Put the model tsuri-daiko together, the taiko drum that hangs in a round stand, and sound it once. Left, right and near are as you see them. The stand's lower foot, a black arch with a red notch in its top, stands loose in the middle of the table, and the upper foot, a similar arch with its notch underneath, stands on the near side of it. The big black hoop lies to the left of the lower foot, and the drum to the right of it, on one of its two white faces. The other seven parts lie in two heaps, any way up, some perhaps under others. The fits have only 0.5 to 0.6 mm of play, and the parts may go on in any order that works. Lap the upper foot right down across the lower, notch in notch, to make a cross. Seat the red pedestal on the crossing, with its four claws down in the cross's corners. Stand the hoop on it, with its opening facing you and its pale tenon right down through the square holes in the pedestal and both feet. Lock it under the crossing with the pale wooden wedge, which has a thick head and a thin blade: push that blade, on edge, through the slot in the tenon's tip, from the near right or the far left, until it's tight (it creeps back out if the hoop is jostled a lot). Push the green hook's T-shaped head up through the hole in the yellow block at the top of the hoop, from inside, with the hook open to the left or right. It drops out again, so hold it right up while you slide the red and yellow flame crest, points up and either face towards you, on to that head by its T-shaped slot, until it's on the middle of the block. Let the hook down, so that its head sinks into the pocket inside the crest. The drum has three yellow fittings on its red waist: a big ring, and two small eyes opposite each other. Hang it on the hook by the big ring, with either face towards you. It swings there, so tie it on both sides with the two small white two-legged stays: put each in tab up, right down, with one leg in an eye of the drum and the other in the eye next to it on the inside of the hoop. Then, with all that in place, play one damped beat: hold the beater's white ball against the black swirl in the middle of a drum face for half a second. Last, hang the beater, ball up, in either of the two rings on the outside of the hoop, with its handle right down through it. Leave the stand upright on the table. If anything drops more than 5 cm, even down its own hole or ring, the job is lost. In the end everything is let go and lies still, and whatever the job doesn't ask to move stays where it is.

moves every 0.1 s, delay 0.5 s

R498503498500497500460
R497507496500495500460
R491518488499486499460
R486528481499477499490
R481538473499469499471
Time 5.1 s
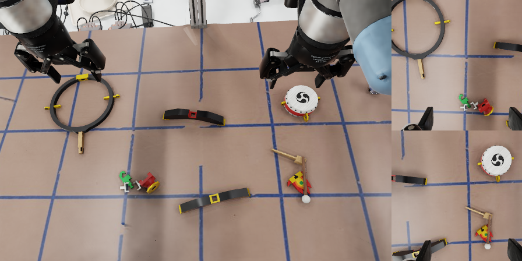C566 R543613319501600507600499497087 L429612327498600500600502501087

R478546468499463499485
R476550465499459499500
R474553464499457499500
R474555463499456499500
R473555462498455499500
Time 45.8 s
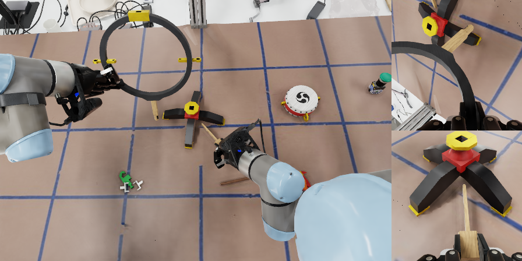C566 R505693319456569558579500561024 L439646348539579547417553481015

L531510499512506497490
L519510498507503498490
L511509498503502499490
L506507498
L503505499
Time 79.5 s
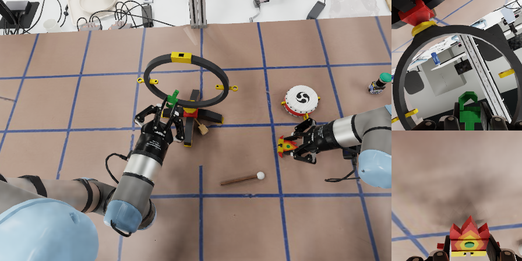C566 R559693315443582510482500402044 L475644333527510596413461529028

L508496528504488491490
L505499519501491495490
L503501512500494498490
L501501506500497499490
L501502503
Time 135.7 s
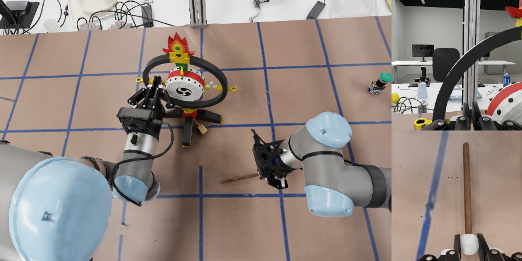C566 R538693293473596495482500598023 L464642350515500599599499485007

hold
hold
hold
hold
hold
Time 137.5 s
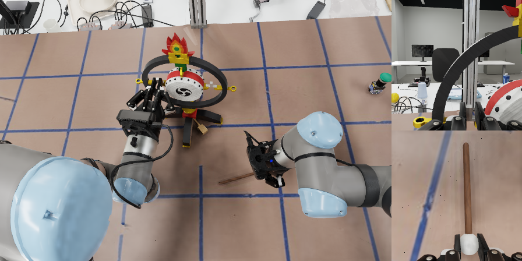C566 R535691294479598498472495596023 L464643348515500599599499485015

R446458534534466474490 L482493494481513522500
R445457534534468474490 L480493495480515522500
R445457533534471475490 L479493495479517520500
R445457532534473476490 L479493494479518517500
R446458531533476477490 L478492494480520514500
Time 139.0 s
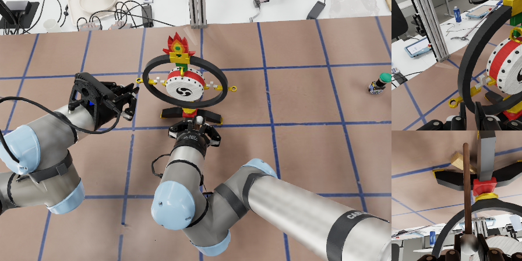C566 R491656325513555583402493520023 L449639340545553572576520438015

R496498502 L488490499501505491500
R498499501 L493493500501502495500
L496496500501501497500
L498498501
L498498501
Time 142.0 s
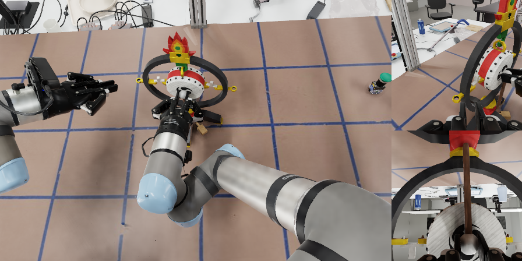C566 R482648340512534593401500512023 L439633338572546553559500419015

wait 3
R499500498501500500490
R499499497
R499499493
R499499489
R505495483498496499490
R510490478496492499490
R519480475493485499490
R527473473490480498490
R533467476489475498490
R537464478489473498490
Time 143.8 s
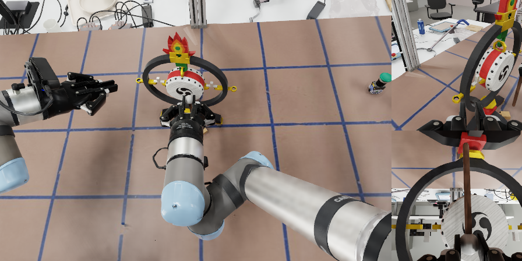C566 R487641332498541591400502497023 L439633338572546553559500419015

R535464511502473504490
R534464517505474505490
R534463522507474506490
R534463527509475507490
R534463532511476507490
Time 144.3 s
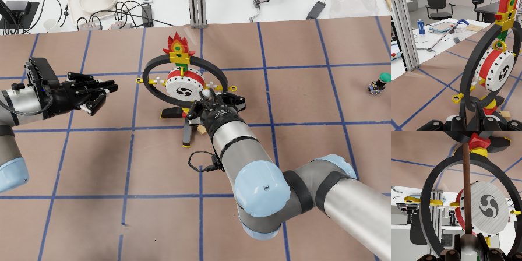C566 R498631329471548583406500467023 L439633338572546553559500419015

R529467530510480506490
R525474527509483506490
R517482519507489504490
R511489512504493503490
R506494507502496501490
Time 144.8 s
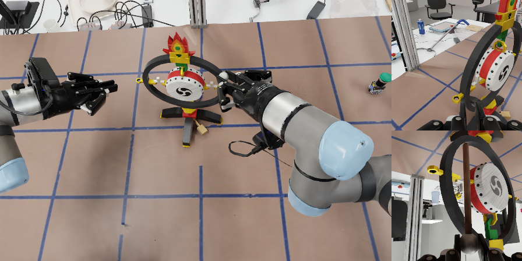C566 R508620335447542574418498443023 L439633338572546553559500419015

R503497503
R502498502
hold
hold
hold
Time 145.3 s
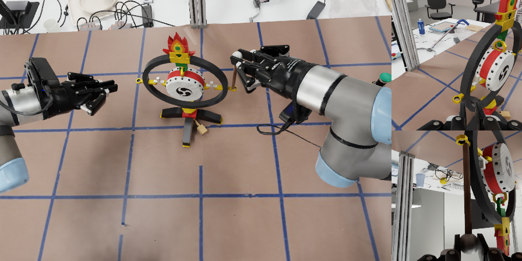C566 R515613342434533567428499430023 L439633338572546553559500419015

hold
hold
hold
R499501499
hold
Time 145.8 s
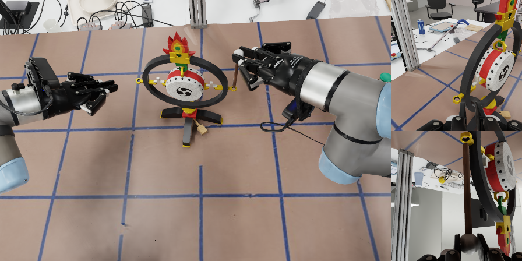C566 R516613343433533566430499429023 L439633338572546553559500419015

R499503499
R498504499501499500490
R498506499
R499507499
R499507499
R499507499
R500506500
R500505500
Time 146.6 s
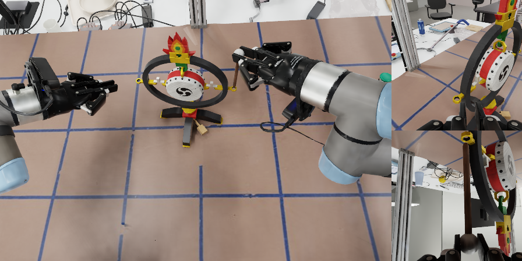C566 R516613343433533567430500429023 L439633338572546553559500419015

R500504500
R500504500
R500503500
R500503500
hold
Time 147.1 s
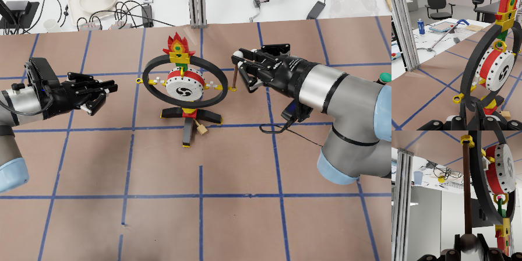C566 R516614342432532566430500429023 L439633338572546553559500419015

hold
hold
hold
hold
hold
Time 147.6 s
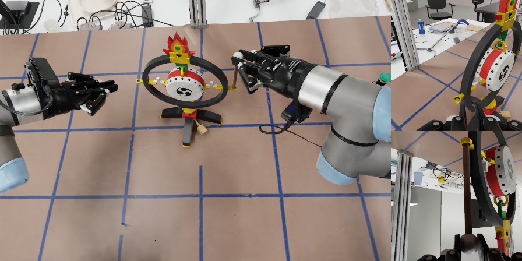C566 R516615343432532566430500428023 L439633338572546553559500419015

R500501500
R500502500
R500511500
R500519500
R500532500
R500542500
R500551500
R499557500
R499557500
R499555500
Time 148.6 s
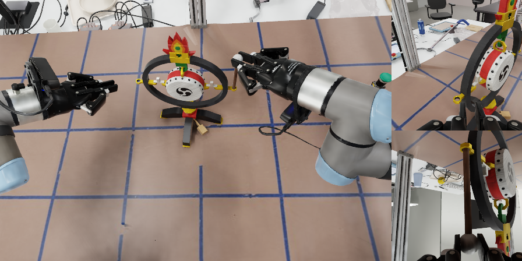C566 R516617343432532566430500428023 L439633338572546553559500419015

R499545499
R499537499
R499526499
R500517499
R500510500
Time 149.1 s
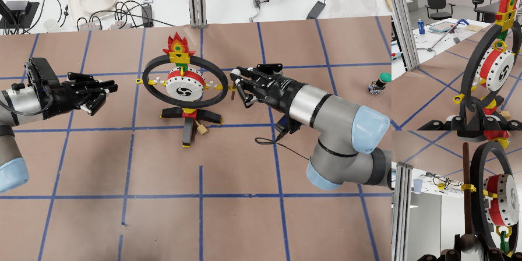C566 R516632343432532566430500428023 L439633338572546553559500419015

R500506500
R500503500
hold
hold
hold
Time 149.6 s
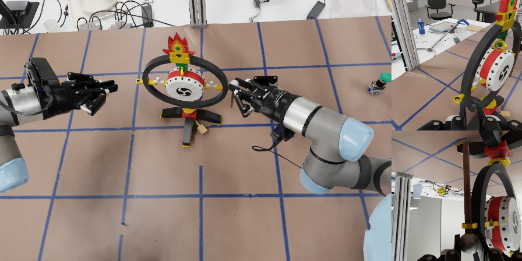C566 R516643343432532566430500428023 L439633338572546553559500419015

hold
R500500500500500500514 L500500500500500500540
R500500500500500500506 L500500499500500500540
R500500500500500500506 L500500500500500500540
R500500500500500500506 L500500500500500500540
R501499500 L500501500500500500540
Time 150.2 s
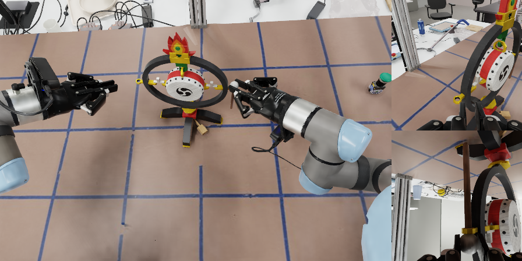C566 R516644343432532566430500428023 L439633338572546553559500419015

R502499499 L500501500500500500540
R507497495500501500500 L500501500500500500532
R513494490 L500500500500500500532
R521490483500505500500 L500500500500500500519
R527487477500509499500
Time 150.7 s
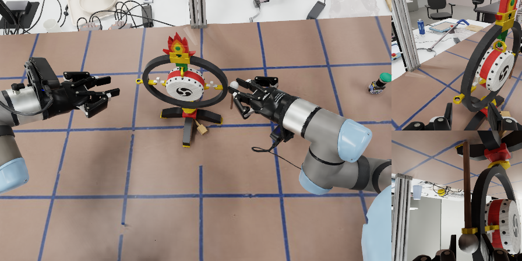C566 R516644343432532566430500428031 L439633338572546553559500419050

R527487476500511499500
R525487478500512500500
R518490484500509500540
R512493490500506500540
R507496494500503500540
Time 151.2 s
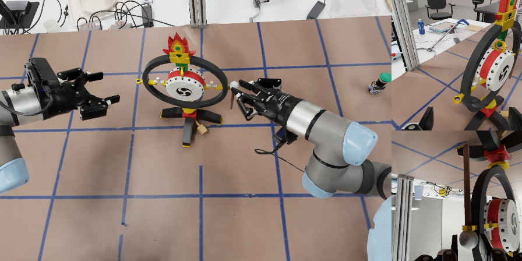C566 R518643340433532567429500429029 L439633338572546553559500419087

R504498497500502500540
R502499499500501500540
R501499500500501500534
R501499500500500500520
R500499500500500500519
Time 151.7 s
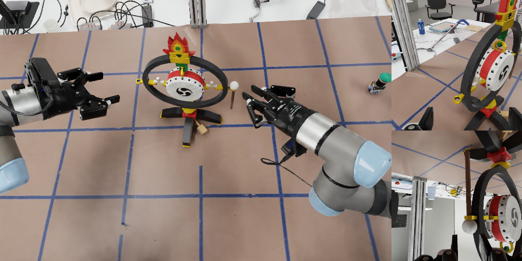C566 R525640334440533573423500437034 L439633338572546553559500419087

R500499500500500500511
hold
hold
hold
hold
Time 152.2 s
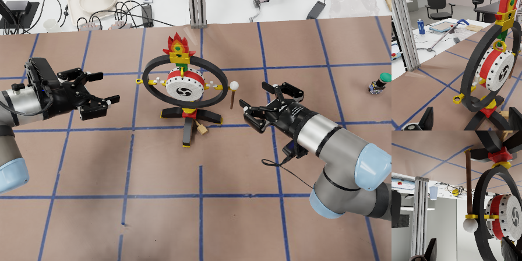C566 R525639334441533574422500438080 L439633338572546553559500419087

hold
hold
hold
hold
hold
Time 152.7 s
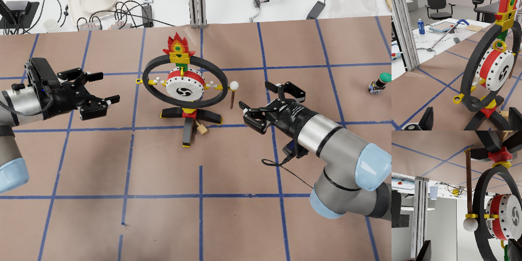C566 R525639334441533574422500438087 L439633338572546553559500419087

hold
hold
hold
hold
hold
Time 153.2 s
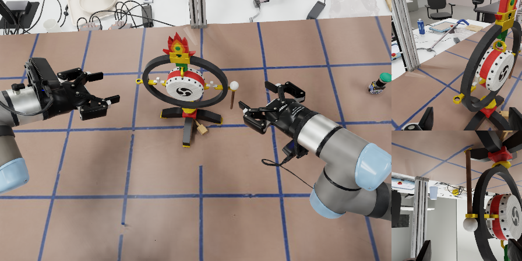C566 R525639334441533574422500438087 L439633338572546553559500419087

done
